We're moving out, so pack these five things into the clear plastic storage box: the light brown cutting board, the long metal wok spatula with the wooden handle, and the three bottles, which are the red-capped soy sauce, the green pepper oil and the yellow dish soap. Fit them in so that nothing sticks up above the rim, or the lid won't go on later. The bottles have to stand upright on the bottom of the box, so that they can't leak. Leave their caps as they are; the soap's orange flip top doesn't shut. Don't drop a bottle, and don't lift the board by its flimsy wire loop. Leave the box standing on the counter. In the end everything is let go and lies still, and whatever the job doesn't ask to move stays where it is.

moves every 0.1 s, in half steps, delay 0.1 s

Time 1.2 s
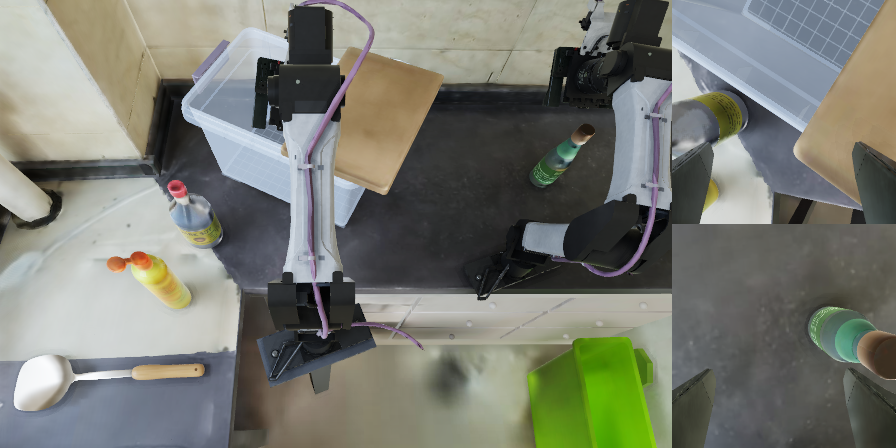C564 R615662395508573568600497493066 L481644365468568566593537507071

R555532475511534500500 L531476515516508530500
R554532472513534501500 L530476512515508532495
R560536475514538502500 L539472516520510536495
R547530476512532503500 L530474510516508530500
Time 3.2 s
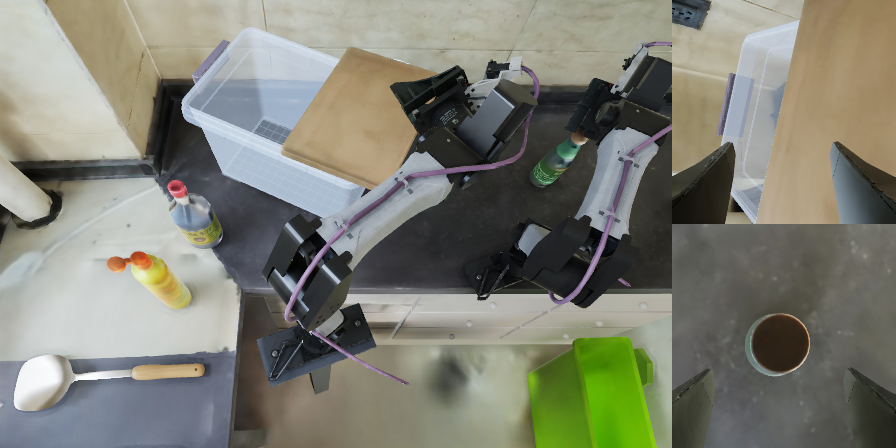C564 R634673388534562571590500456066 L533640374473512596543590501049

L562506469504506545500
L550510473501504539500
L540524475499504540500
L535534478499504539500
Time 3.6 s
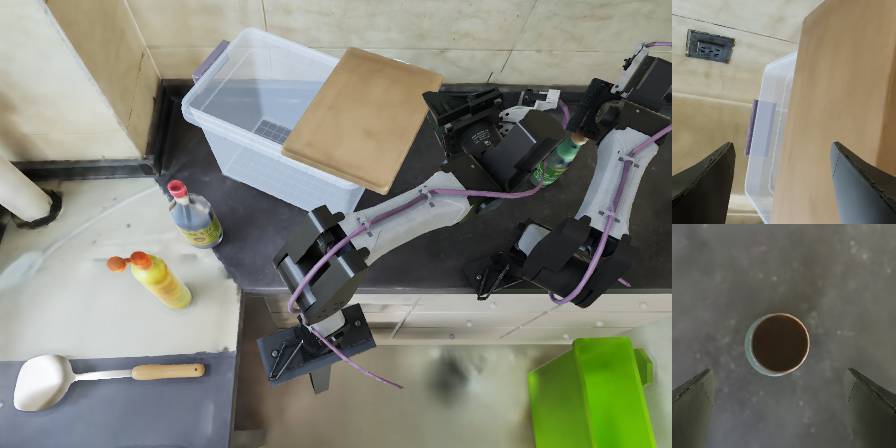C564 R634673388535562571590500456066 L544642370479504598529596502049

L523526481499502530500
L514534486495500533500
L506534491496500526500
L507538492497500524500
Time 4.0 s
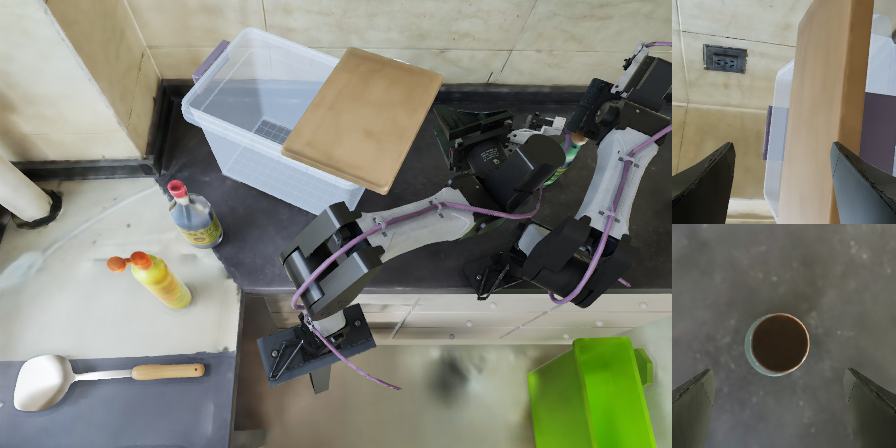C564 R634673388535562571590500456066 L547647368481501598516599502049

L507530494496500520500
L503524497497500518500
L499520497498500514500
L499520497497500512500
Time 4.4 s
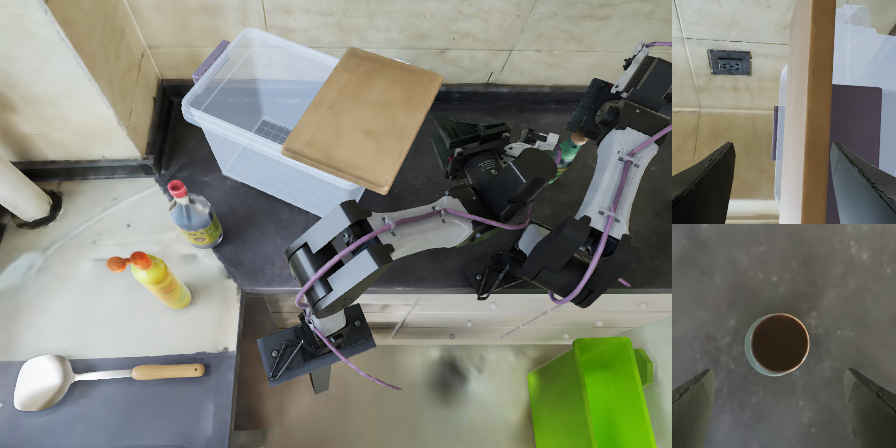C564 R634673388535562571590500456066 L548653367482500598508600501049

L498520499497500512500
L498518499498500510500
L498518499498500510500
L499518502498500510500
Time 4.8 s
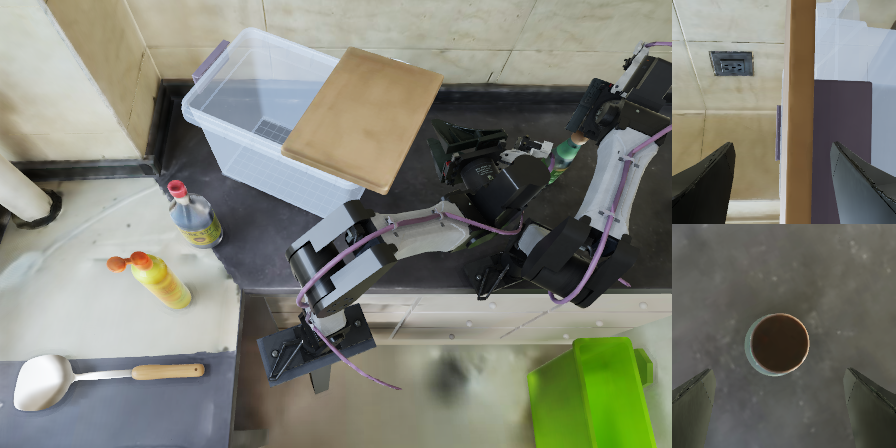C564 R634673388535562571590500456066 L547656367482501598503600500049

L499512502500500506500
L499508502
hold
hold
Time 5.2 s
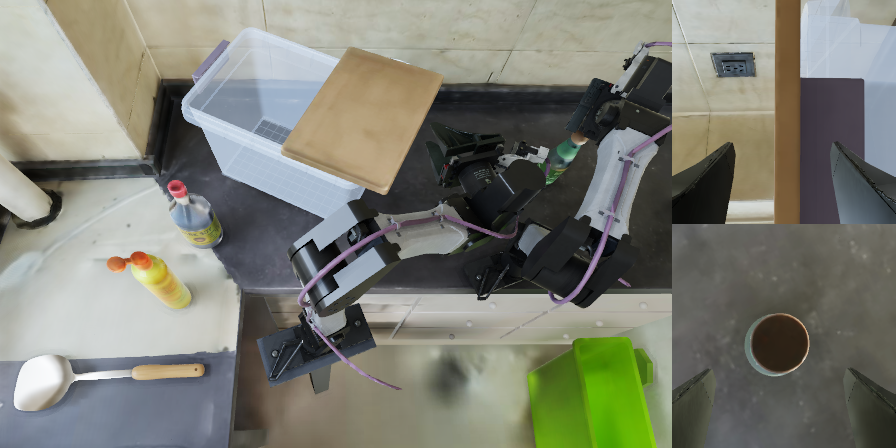C564 R634673388535562571590500456066 L547658367482500598500600500049

hold
hold
L483504510499496502500
L462504519499492502500
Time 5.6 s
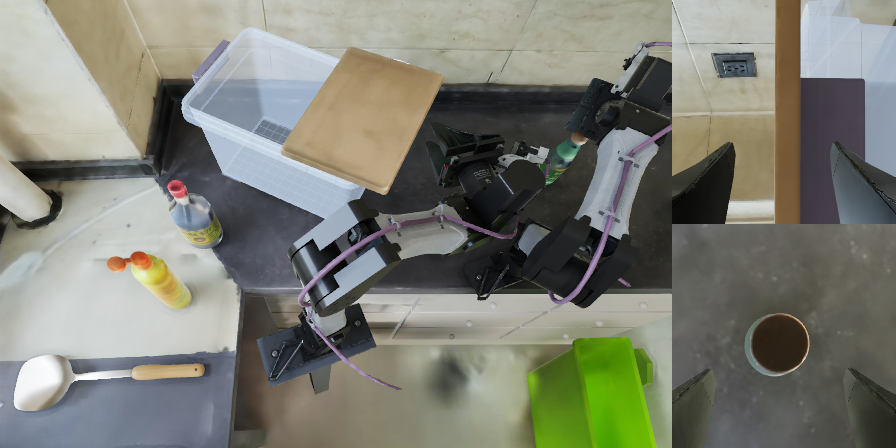C564 R634673388535562571590500456066 L547658367482500598499600500049

L446504526499488502500
L441500528500488500500
L447496524501490498500
L453490520502492496500
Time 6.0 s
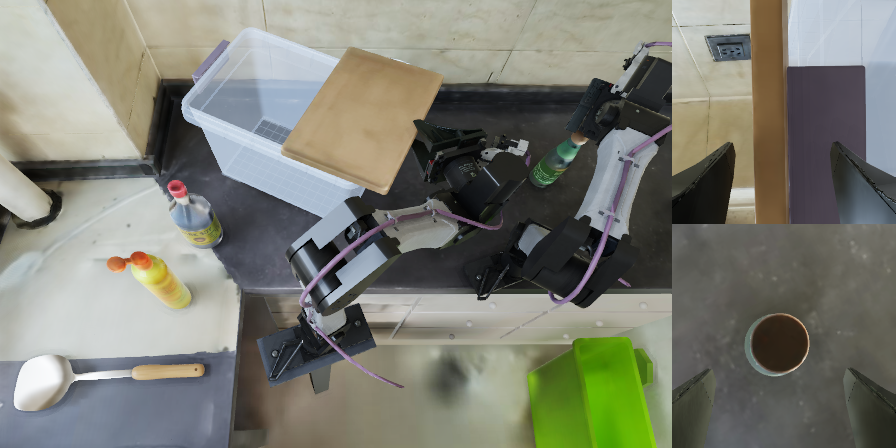C564 R634673388535562571590500456066 L539661371475501597496600498049

L469484511502496494500
L483482504503500493500
L492480499505502493500
L492480499505502493500
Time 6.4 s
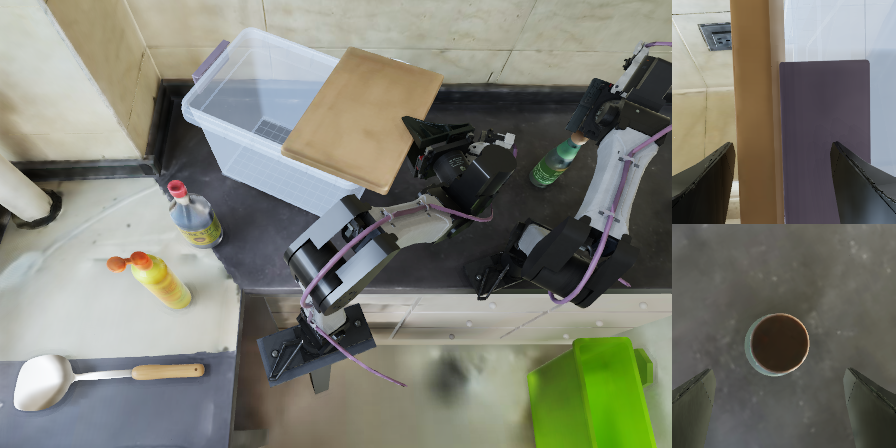C564 R634673388535562571590500456066 L535662374471502596495600497049

L492482499505502493500
L493482497503502493500
L494484498502502494500
L496490498
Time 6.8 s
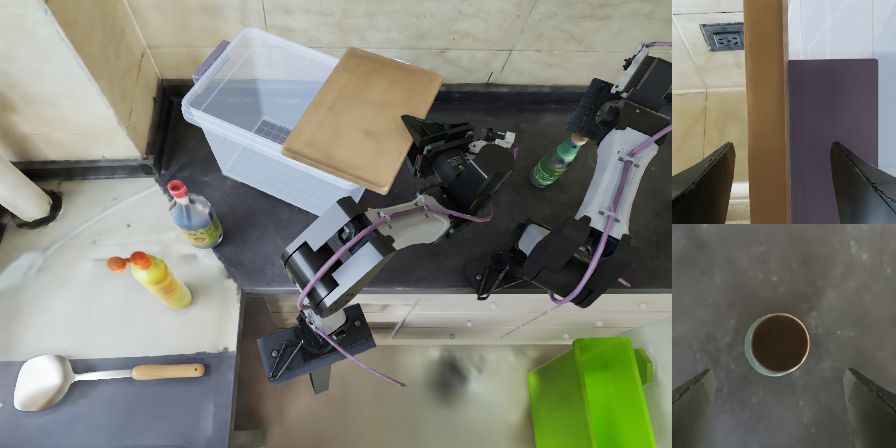C564 R634673388535562571590500456066 L535660373472501596497600498049

L499496502502500496460
L501498503501500498460
L502498501501500498469
L502498501500500500485
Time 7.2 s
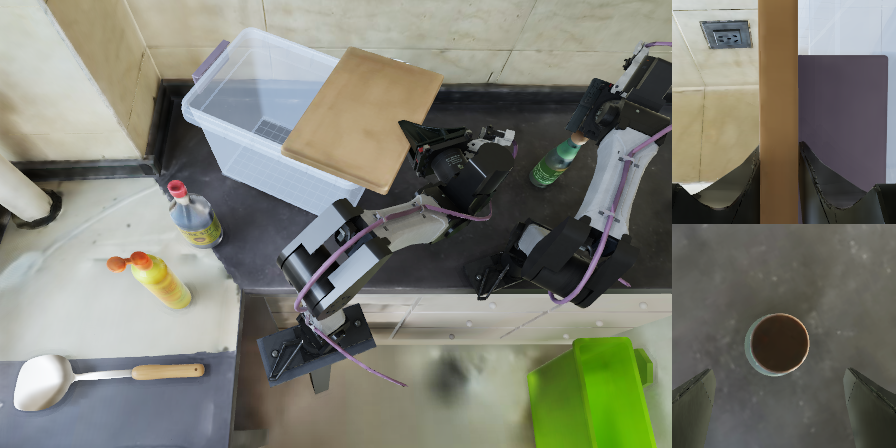C564 R634673388535562571590500456066 L534659373472501596498600498015

L502498501500500500486
L502498501500500500486
L500476504
L500452506
L498430514
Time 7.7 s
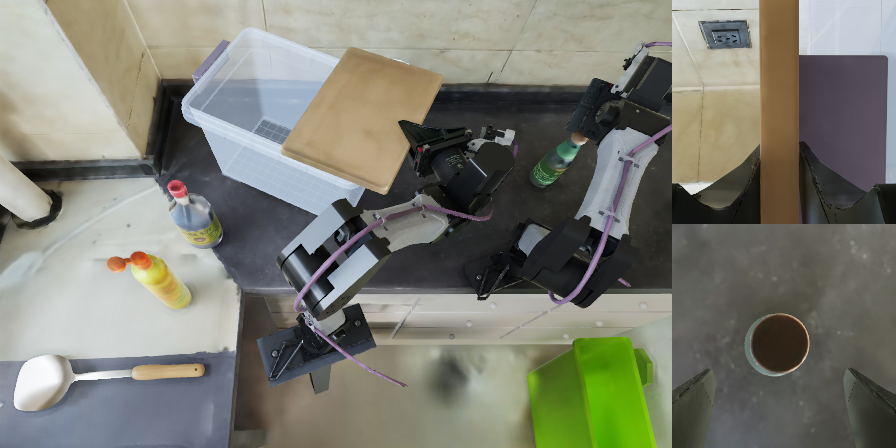C564 R634673388535562571590500456066 L534659373472502596498600497015

L493410523506500496490
L495414517509500493490
L493422506511496494490
L491434496510494497490
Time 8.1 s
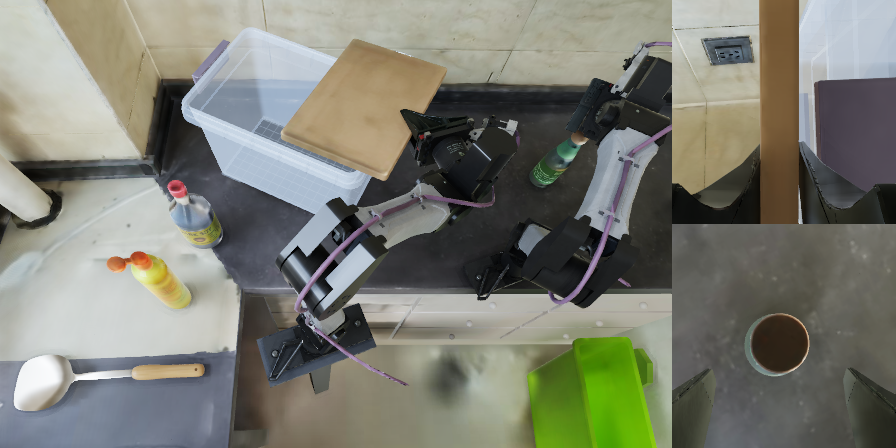C564 R634673388535562571590500456066 L535656377475505597498600495015

L488438493509492499490
L488438493510492497490
L488438493510490497490
L486444492509490499490
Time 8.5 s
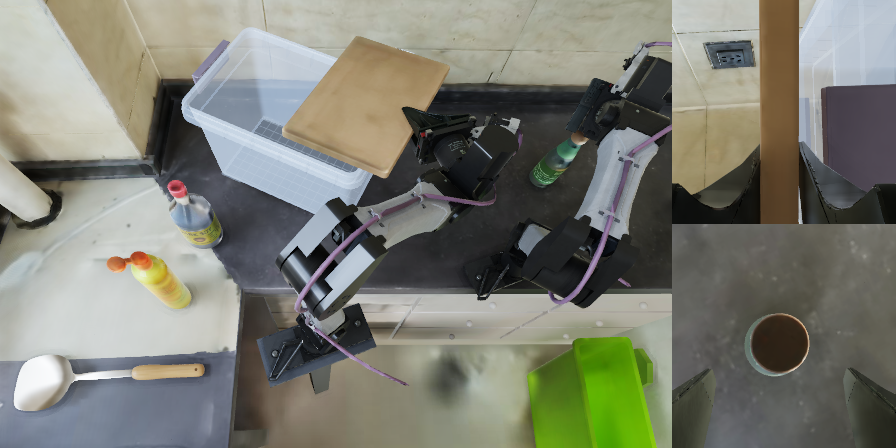C564 R634673388535562571590500456066 L535654377476504597499600496015

L485458490506492500490
L489476491504494502490
L493486495
L502496501
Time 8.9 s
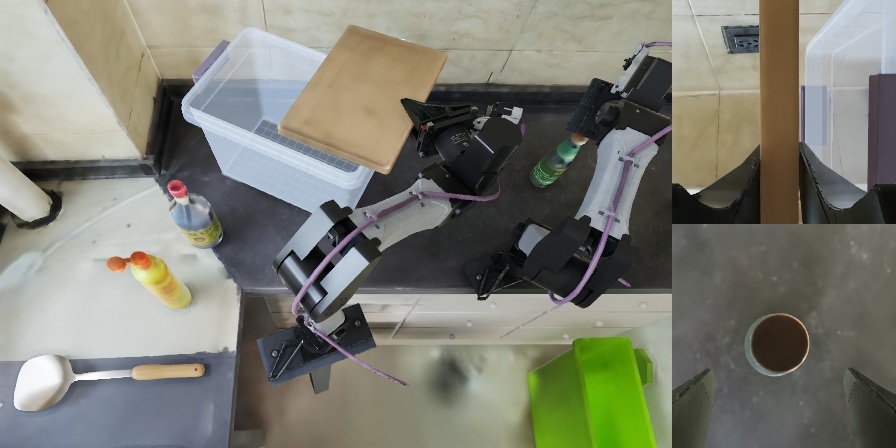C564 R634673388535562571590500456066 L533649376471501596498600499015

L506500502
L506502502
L506502502
L498486521501502487490
L493472538503500477490
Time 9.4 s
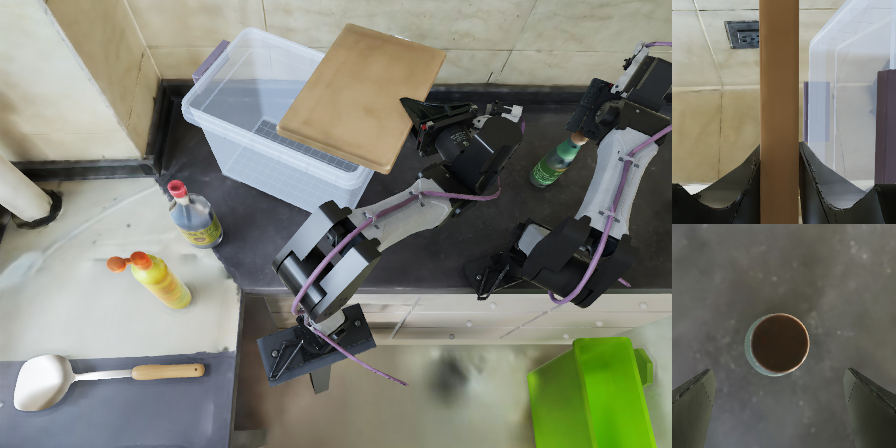C564 R634673388535562571590500456066 L533648376471501596498600499015

L482454560508496460490
L477452573511494451490
L478466575511492446490
L483484575507494445490
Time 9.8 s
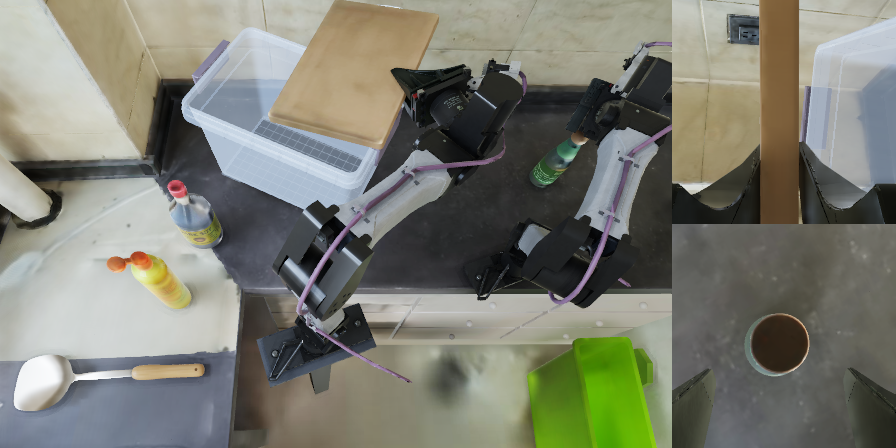C564 R634673388535562571590500456066 L528635384467502594515599503015

L484498565507494445490
L482502560509492441490
L477502547511488440490
L469502539511486440490
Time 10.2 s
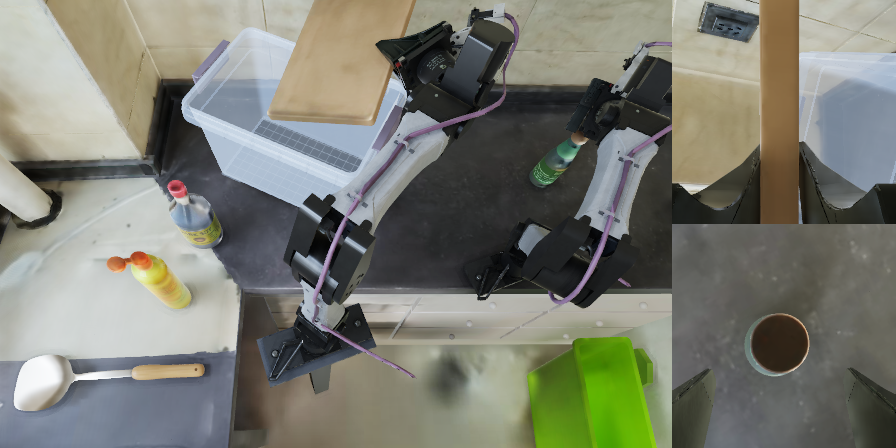C564 R634673388535562571590500456066 L522629393463510593539592506015

L464502531511482440490
L461502527511480440490
L462502525514478439490
L463504522516476440490
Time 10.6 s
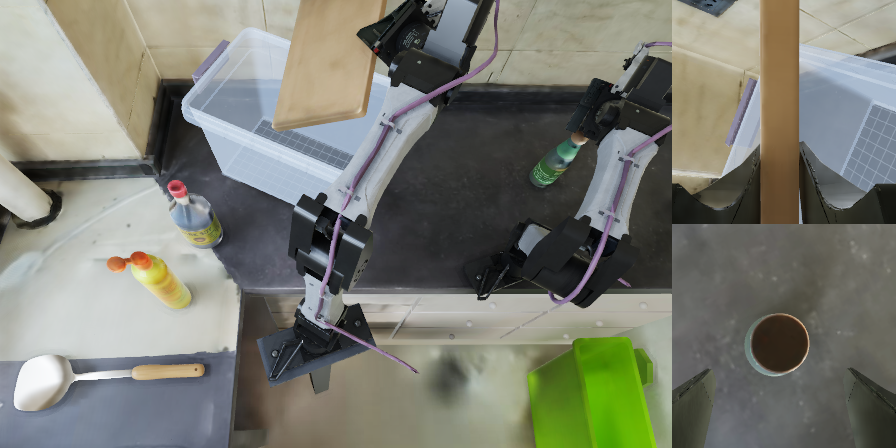C564 R634673388535562571590500456066 L514625395460518590561578512015

L461508517515474441490
L461508512513474442490
L459510509514472443490
L460510508517472442490
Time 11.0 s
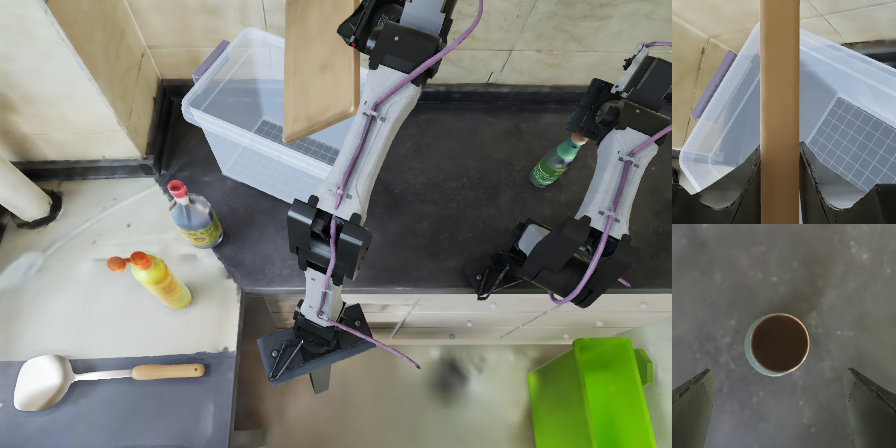C564 R634673388535562571590500456066 L506622395455526586577559522015

L462514504517470442490
L463518500517470442490
L466518499519470443490
L467518497521468444490
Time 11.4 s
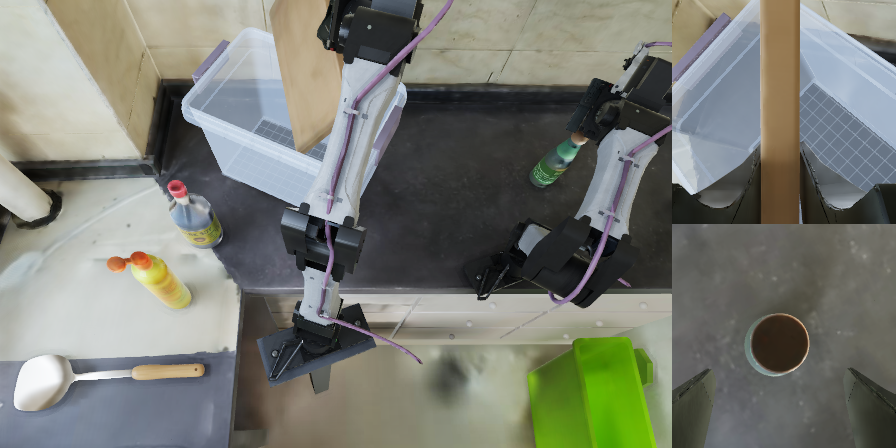C564 R634673388535562571590500456066 L497621393452533581585538536015

L465512490523468444490
L464500483527466444490
L462490476530466443490
L461486469532464442490
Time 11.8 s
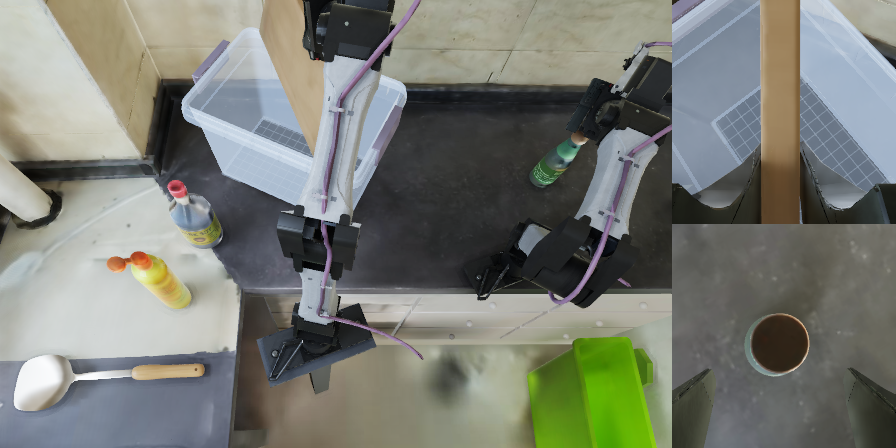C564 R634673388535562571590500456066 L491624392449541576586517549015

L462484467532464442490
L465488469532464442490
L470498473530464443490
L475504477528466442490
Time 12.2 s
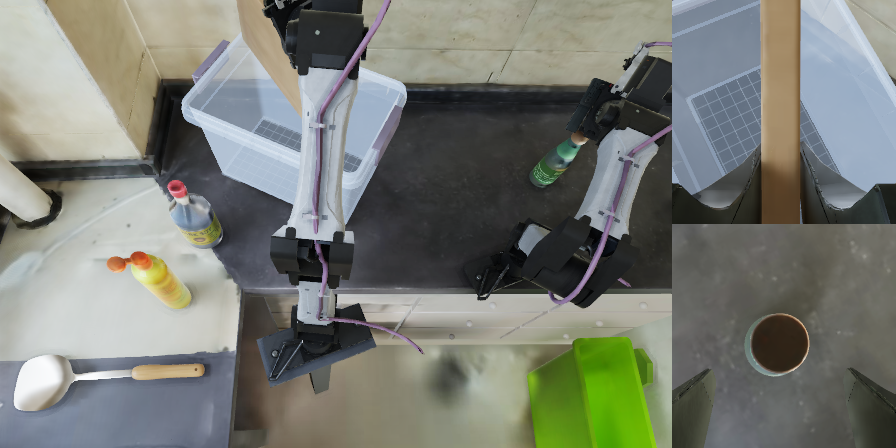C564 R634673388535562571590500456066 L482620386446543572578492562015

L480510479526466441490
L483518482523468443490
L494520493520474452490
L500520496519478454490
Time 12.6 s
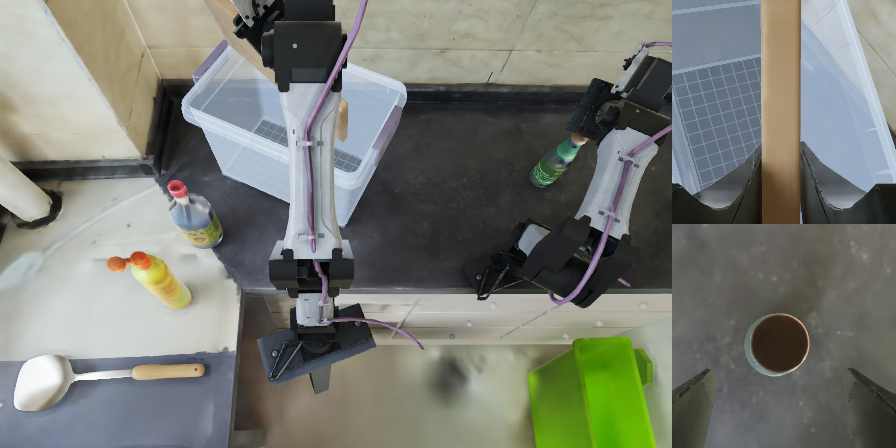C564 R634673388535562571590500456066 L476618380445547569564471571015

L503520497515480457490
L502520494515480457490
L503518497516480461490
L505516498516482461490
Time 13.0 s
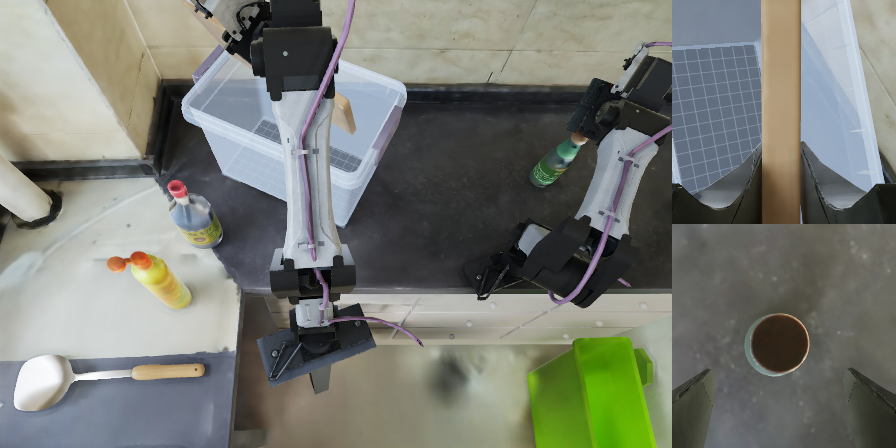C564 R634673388535562571590500456066 L474618377446550567555461574015

L505516498516482461490
L506518496514482460490
L507518503512484466490
L510518508510488470490
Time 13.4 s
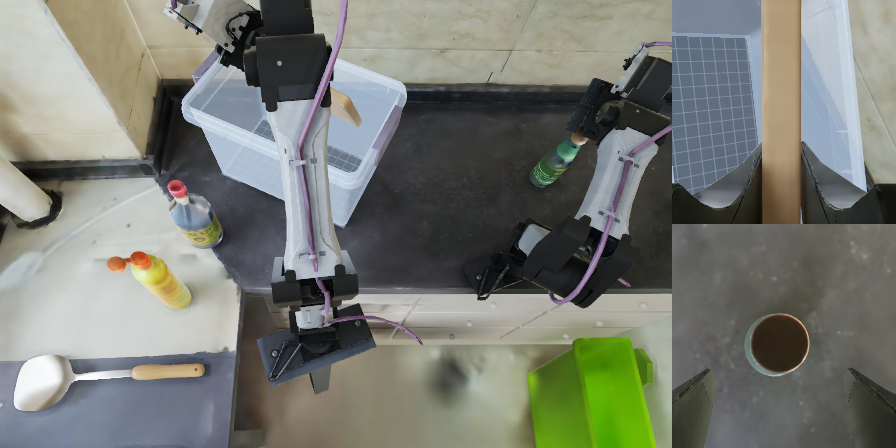C564 R634673388535562571590500456066 L473617374446552566547453575015

L511518515509490473490
L509518515508492475490
L509518515507492477490
L509518515506492479490
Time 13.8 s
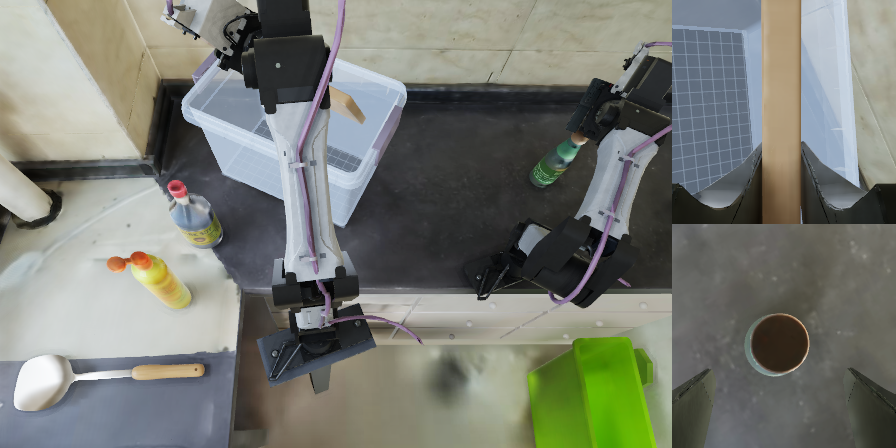C564 R634673388535562571590500456066 L473617374447553566544451575015

L509514515508492481490
L506506511509492484490
L505500509507492488490
L503496503506494491490
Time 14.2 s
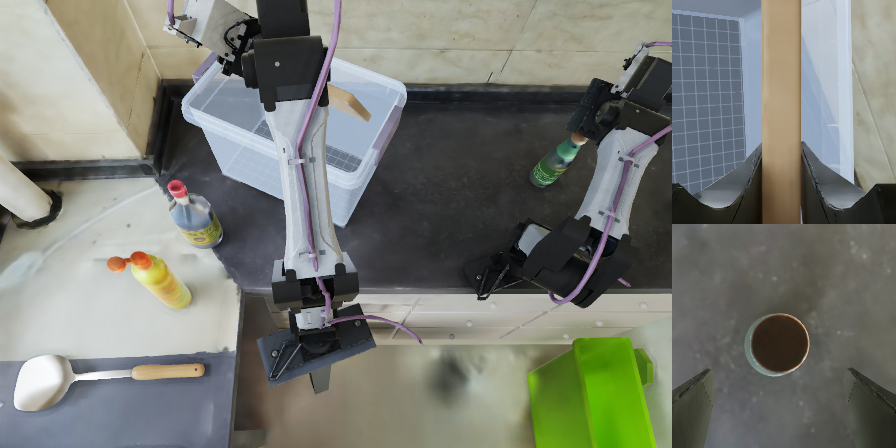C564 R634673388535562571590500456066 L474620375449556565540448576015

L501496503504496495490
hold
hold
hold
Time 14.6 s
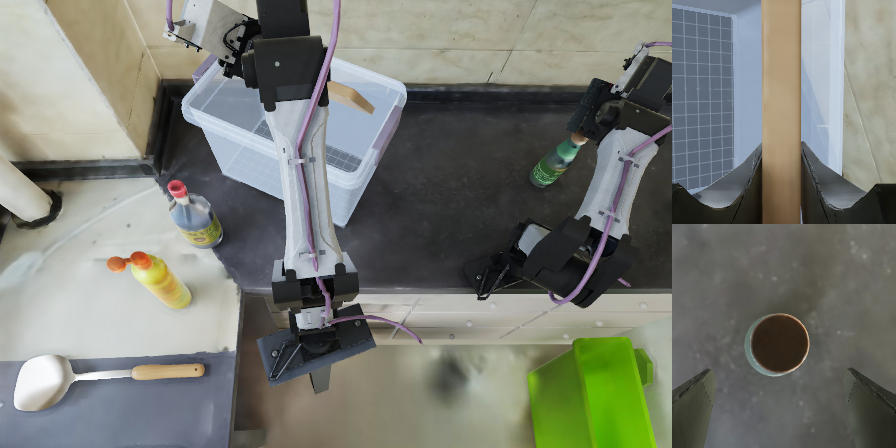C564 R634673388535562571590500456066 L474620376449556565536445575015

hold
L503518510496500505490
L505540519491500507490
L507562531481498510490
L512578535474498511490
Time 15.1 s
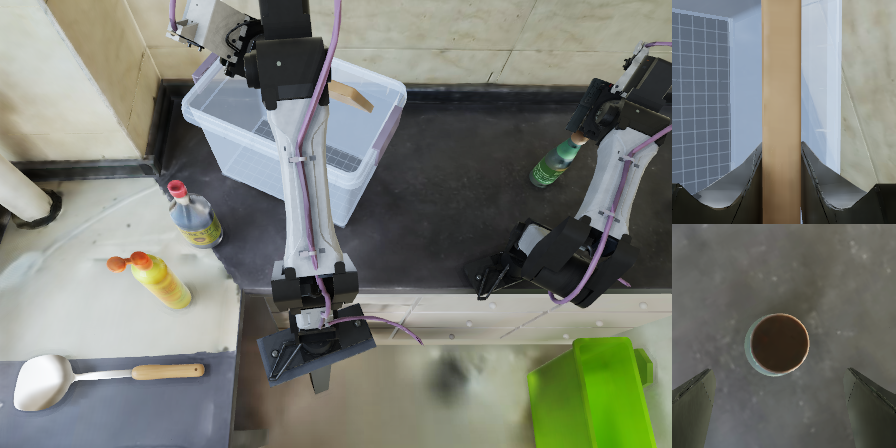C564 R634673388535562571590500456066 L474622378449556565537446575015

L512582544473498513490
L509594551471496514490
L509600553468494515490
L508600551467494517490
